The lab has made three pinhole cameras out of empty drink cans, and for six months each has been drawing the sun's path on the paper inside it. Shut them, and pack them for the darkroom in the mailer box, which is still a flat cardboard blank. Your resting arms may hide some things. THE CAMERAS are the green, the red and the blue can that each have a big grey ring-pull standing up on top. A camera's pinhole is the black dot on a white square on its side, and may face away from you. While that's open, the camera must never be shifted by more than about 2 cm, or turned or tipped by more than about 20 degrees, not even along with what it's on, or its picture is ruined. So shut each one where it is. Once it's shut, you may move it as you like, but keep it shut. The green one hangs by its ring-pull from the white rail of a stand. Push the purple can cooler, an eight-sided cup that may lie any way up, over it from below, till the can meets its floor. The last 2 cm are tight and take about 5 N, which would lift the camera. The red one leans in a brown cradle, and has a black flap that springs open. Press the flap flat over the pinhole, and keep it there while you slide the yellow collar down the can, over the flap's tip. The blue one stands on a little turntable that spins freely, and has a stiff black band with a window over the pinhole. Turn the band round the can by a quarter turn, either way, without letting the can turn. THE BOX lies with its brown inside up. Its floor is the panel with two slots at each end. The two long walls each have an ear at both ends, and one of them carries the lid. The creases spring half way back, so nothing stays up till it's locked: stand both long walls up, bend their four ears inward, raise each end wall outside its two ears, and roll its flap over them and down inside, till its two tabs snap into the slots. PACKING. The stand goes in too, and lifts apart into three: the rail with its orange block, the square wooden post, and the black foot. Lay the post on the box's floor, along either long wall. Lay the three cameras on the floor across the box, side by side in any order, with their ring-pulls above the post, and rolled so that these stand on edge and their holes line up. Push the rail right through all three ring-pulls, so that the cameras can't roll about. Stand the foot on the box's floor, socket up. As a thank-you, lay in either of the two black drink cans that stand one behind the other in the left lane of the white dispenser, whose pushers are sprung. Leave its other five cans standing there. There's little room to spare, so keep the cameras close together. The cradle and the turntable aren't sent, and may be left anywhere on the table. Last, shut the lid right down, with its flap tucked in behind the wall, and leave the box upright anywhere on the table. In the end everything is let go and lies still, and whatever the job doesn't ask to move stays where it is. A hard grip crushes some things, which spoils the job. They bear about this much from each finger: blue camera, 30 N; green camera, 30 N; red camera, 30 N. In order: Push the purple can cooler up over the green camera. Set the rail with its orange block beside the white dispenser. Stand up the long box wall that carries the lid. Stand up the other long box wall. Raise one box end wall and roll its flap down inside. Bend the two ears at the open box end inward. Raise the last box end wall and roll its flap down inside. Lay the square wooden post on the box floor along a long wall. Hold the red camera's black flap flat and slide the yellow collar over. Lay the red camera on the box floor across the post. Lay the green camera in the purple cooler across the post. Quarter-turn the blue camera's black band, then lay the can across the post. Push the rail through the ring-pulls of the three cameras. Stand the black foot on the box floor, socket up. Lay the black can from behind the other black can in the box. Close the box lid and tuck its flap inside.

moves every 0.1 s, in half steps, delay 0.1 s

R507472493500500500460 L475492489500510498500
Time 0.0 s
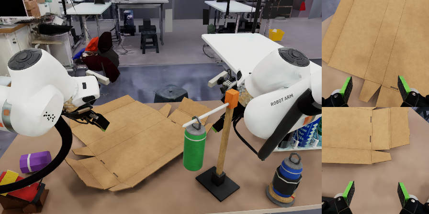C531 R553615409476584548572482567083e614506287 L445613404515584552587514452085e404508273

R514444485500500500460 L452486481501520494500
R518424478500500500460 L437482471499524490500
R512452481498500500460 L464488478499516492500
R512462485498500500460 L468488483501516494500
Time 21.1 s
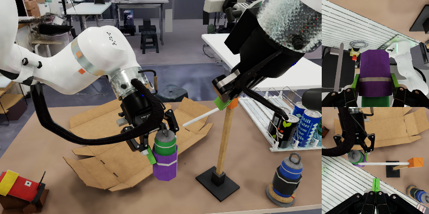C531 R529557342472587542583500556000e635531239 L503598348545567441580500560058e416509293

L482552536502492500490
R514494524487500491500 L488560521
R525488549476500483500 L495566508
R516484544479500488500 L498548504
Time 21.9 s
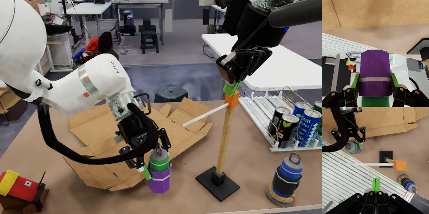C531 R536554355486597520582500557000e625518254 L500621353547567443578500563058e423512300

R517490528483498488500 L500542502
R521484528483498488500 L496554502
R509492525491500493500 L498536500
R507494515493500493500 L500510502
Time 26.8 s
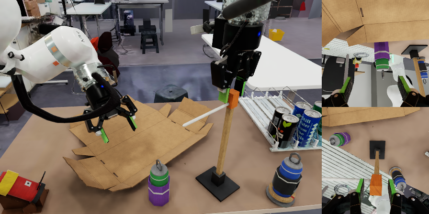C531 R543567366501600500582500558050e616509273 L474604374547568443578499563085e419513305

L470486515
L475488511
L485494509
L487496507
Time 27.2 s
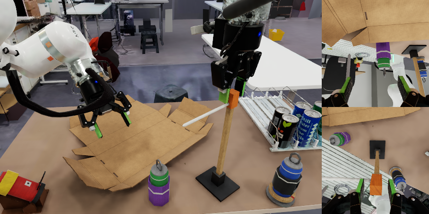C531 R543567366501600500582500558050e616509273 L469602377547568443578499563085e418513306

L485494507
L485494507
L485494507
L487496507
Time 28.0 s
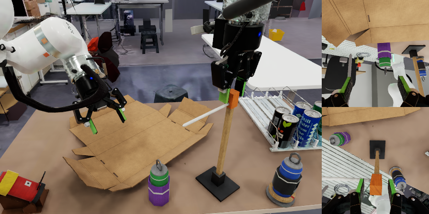C531 R543567366501600500582500558050e616509273 L466600378547567443578499563085e418513307

R500500500500500500460
R500500500500500500460
R500500500500500500460
R500500500500500500464
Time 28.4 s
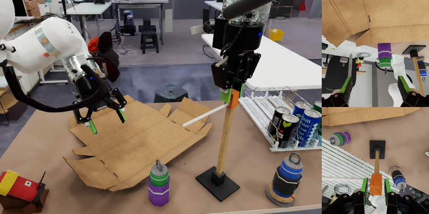C531 R543567366501600500582500558025e616509273 L466600378547568443578499563085e418513307

R500500500500500500475
R500500500500500500478
R500500500500500500478
R500500500500500500478
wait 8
R500488500 L475506506516496498500
R500476500 L449512509532494497500
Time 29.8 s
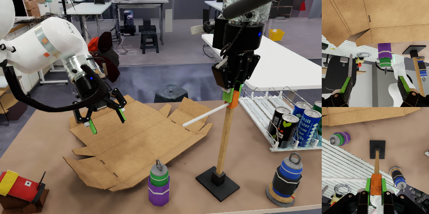C531 R543566366500600500582500558022e616509273 L465601380547570446578497563085e415512303

R500466502 L434512501539490496500
R500468502 L438514498537490496500
R510464523500494500490 L443520506536490498500
R520456542500488500490 L443518504536492498500
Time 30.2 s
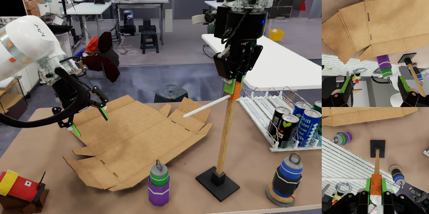C531 R544558368500600501580500561022e615508275 L449604382552581473573474564085e403509289

R517470534498494500490 L468508499522496498500
R516496538498492498490 L476508498516496500500
R523514549500486498490 L473512509520496500500
R533512568500484500490 L461512506526492499500
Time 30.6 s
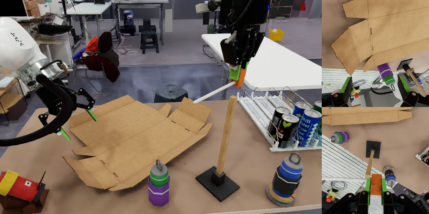C531 R549557378500600499574500567022e614507280 L442605383554584488570464561085e397509279

R520506544500490500490 L473504493516494498500
R516504540502490498490 L480508498514496499500
R521506548502486498490 L475514508520496500500
R533512570500484500490 L463520506526494499500
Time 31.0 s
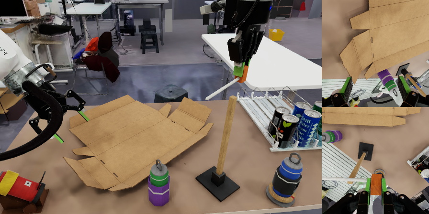C531 R554558385500600500569500573022e613507284 L437607384554584499569457558085e393509272

R519508548498490500490 L476510496516496498500
R516504540500492500490 L476518500514496497500
R523502547502486500490 L467530509520496500500
R535510568500484500490 L455542505526492499500
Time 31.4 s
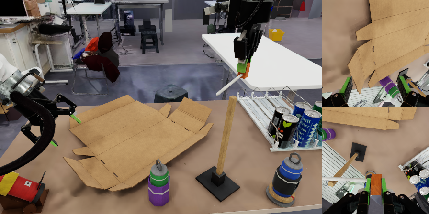C531 R560560398500600499560501580022e612506291 L429613385555582514566447553085e389511266

R519512546500490500490 L474522497516494498500
R514508540500490498490 L478524502516496498500
R521508546502486498490 L469536509522496498500
R531518568500484500490 L459554506526492497500
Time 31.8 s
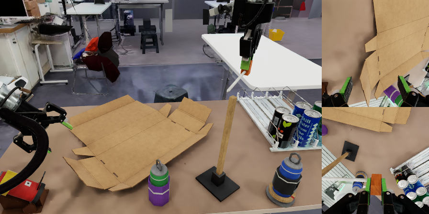C531 R564561405500600500554500584022e610506297 L423618386555579526564440548085e386512264

R529528569498484500490 L482530500514496497500
R524526561500484500490
R521524554502484500490 L504492504
R521532554500484500490
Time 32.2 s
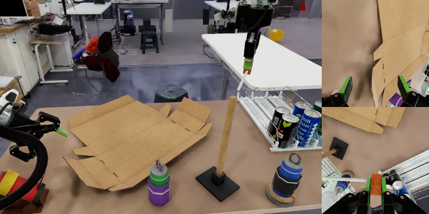C531 R571568419499600499541501591022e608507307 L421622386556577531563436545085e383513264

R521540554500484498490
R519542554500486498490
R515544548500486500490
R513546546500484500490
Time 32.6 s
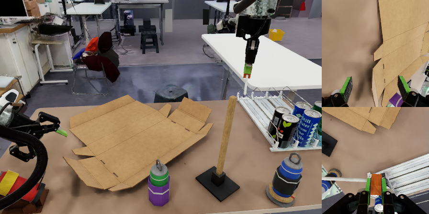C531 R575576428500600498532502595022e607509314 L421622386555577531563437545085e383513264

R511552545502486500490
R510556543502486500490
R508556539500486500490
R508560539500486500490
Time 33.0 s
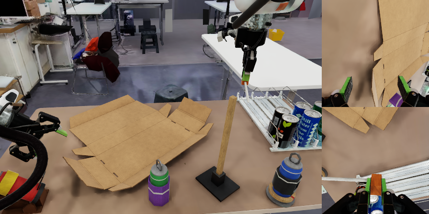C531 R577588437500600498521502598022e606511321 L421622386555577531563437545085e384513264

R503536526500490500490
R504536524500492500490
R505542531500488500490
R510566541500486500490
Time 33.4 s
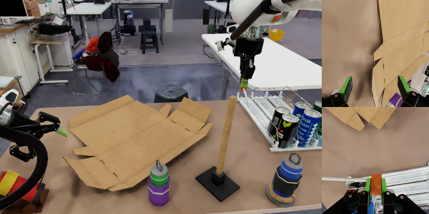C531 R579599443500600498512502599022e605514328 L421622386555577531563437545085e384513264

R505544531500492500490
R502534524502490500490 Le512496499
R503540526502486500490 Le512496499
R508570537500486500490
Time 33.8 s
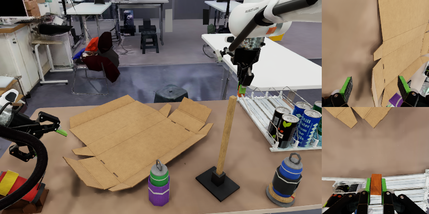C531 R581609449500600498503502600022e604517334 L421622385555577532563437545085e384512264

R505546527500492500490
R498536516500496500490
R497544510
R501576514500496500490
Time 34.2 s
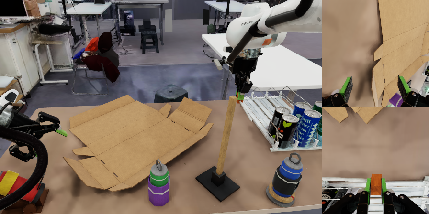C531 R582619452500600498499502600022e603520339 L421622385555577531563437545085e385512264

R501550514
R498532504
R496528500
R496546500
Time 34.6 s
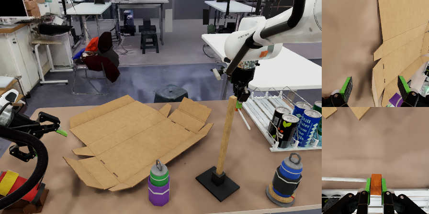C531 R582628453500600498499502600022e603523342 L421622386555577531563436545085e385512264

R497540506
R496526504
R496520502
R498520502
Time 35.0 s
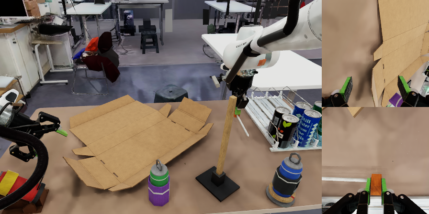C531 R582633453500600498499502600022e602524344 L421622386555577531563436545085e385512264

R498514502
R498510502
R496510502
R496512504
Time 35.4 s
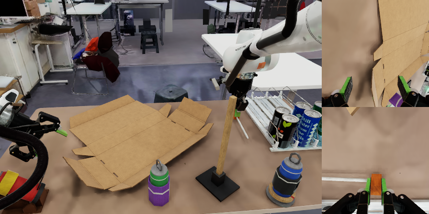C531 R582635453500600498499502600022e602524344 L421622386555577531563437545085e385512264

R496512504
R498512504 Le510496499
R498512502 Le512496499
R498508502
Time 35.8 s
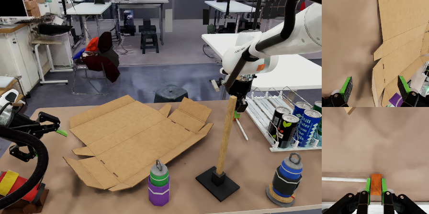C531 R582637453500600498499502600022e602525345 L421622385555577531563437545085e386512264

R496504502
R496504502
R496504502
R496504502
R498504502
R498504502
R498504502
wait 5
R498504502500500500528 L504508504500500500460
R498504502500500500528 L507518511500500500460
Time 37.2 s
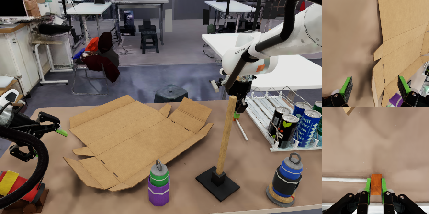C531 R582637453500600498498502600023e602525345 L421622386556577531563436545082e387511266

R498504502500500500527 L509526515500500500460
R502494500500500500518 L508526519500500500460
R502460498500500500508 L506520517502500500462
R502436496 L505518515502498502472
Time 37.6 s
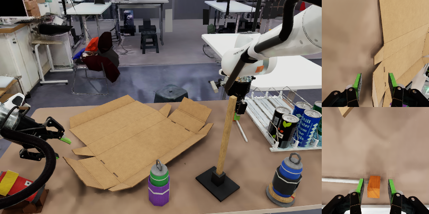C531 R581636453500600498498502600050e602525345 L423627388556577531563436545043e388510272

R500424498 L505516511500498502482
R490438499495502508500 L507520515500500500492
R480450502490502517500 L508524521
R473458505487502527500 L514530524
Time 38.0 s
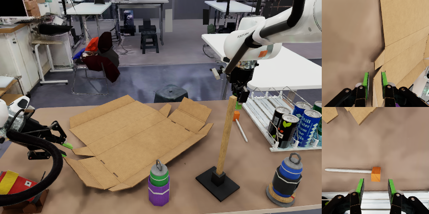C531 R579622453494600496499504600050e604523343 L425630391556577532562436545024e390510278

R471464505485504531500 L515528526
R467474505485504533500 L512522523
R463472506485502533500 L512514521
R463474508485502533500 L512498517
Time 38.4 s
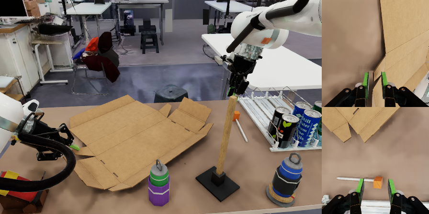C531 R571614454468593484500517599050e607527348 L429635395556577532563436545024e396509287

R463478508485504533500 L513488515
R465488506485504533500 L513482511
R465490504485504533500 L513482509
R465494506485504533500 L506490505
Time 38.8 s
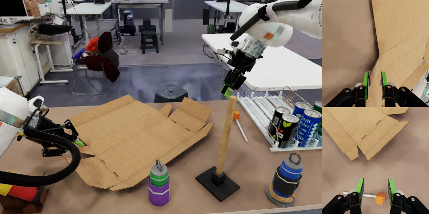C531 R564611455446581476499528596050e611533354 L432632397556577532562436545024e397509287

R465498506487504533500
R469504507487502529500
R473502505489502525500
R477500506492502519500
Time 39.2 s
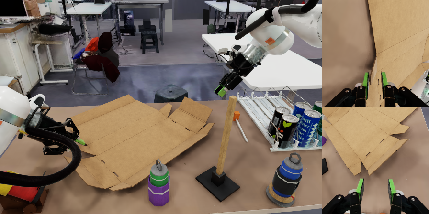C531 R558612456431566471495536593050e614539359 L432631397556577532562436545024e396509287

R488498501495502510500
R492498501495500508500
R488498503495500512500
R485504505492502515500
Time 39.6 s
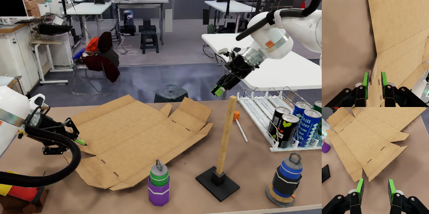C531 R555612457426560469493538592050e615542362 L431632397556577532563436545024e396509287

R488504503494502516500
R486498501495502514500
R492498501497500506500
hold
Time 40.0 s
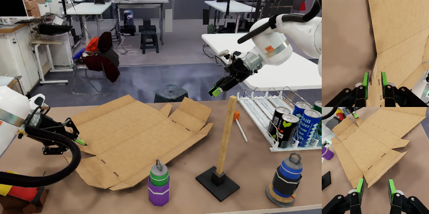C531 R553613457421553468491541591050e616546364 L431632397556577532563436545024e396509287

hold
hold
hold
hold
L500500500500500500476
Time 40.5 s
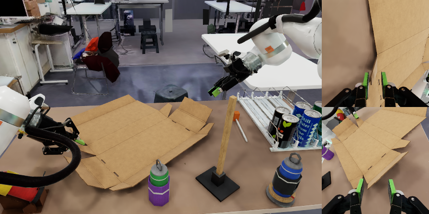C531 R553613457421553468491541591050e617546364 L431632397556577532563436545024e396509287

L500500500500500500476
L500500500500500500479
L502500502500500500489
hold
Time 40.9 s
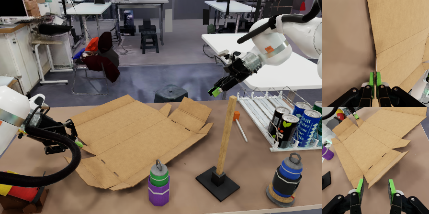C531 R553613457421553468491541591050e616546364 L431631398556577532562436545004e396509287

hold
hold
hold
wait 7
L496498524504512504497
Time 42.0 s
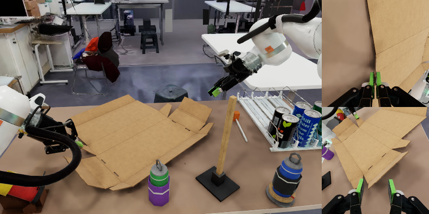C531 R553613457421553468491541591050e616546364 L431631398556577532564436543004e399509290

L491496549509522507497
L491494567513526509497
L497494564517526510497
L502492559521526510497
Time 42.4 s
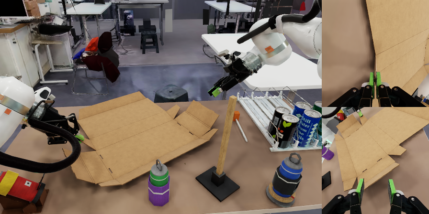C531 R553613457421553468491541591050e616546364 L431630411555578529575438523004e408510298

L500492560525526513497
L504492559527526511497
L507494553527526509497
L507494549527524509497
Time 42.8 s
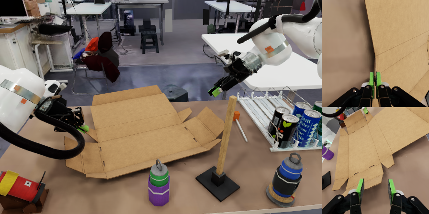C531 R553613457421553468491541591050e616546364 L432629421555577533582442498004e416512305

L505494547527522509497
L505498529516512504497
L504500524516512502497
L506498525522516504497
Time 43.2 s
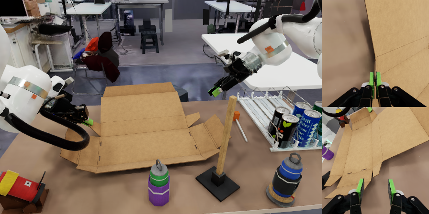C531 R553613457421553468491541591050e616546364 L433628428556574537582448479004e420515309

L505500527520514504497
L506502521516512504497
L502502516516512502497
L502504516516510502497
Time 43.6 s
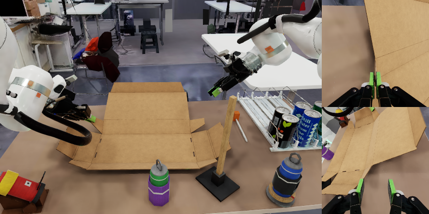C531 R553613457421553468491541591050e616546364 L435627433559569541581453464004e422516312

L503504514514508503497
L501506510508506503497
L500506498518502504497
L499508490530502503497
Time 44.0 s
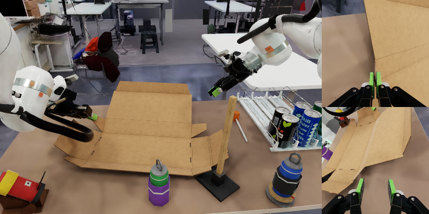C531 R553613457421553468491541591050e616546364 L436627435560566545579458455004e422516312

L497508486526498505497
L497510490508500503496
L497512494
L496512496
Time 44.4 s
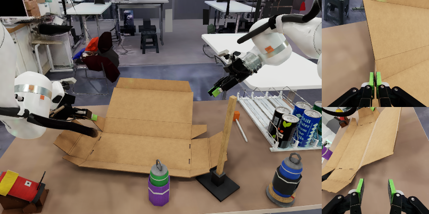C531 R553613457421553468491541591050e616546364 L436627434560560553579464451004e420515311

L497512494
L497512494
L497512494
L497512494
L497512494
L497512494
L497512494
L497512494
L497512494
L497512494
R485506474492506501480 L497512494
R469510449482514500480 L497512494
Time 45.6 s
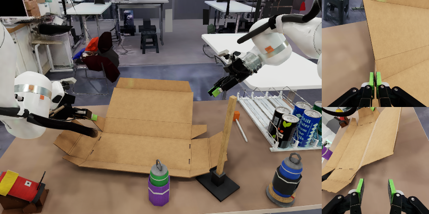C531 R551613454420551467493546589041e616543362 L436627434560560553579464451004e420515311

R469512449486514501484 L497512494
R471510453488512501494 L497512494
R469512451484514502500 L497512494
R474516455486512501500 L497512494
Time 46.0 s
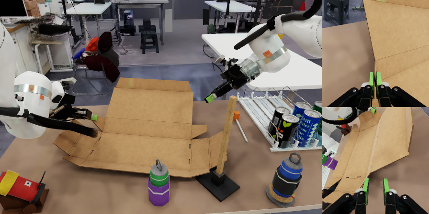C531 R545616445418547468499555583030e615536357 L436627434560560553579464451004e420515311

R476520457488512499500 L497512494
R476522461488512499500 L497512494
R476530461490510501500 L497512494
R483526472492508501500 L497512494
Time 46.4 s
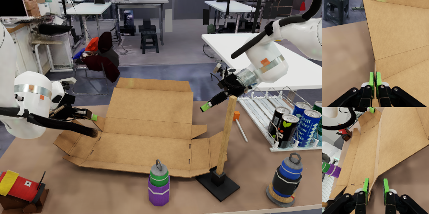C531 R540621436416545470506563578030e614532353 L436627434560560553579464451004e420515311

R490520483494506499500 L497512494
R493520485496506500500 L497512494
R491514487 L497512494
R495510489498504500500 L497512494
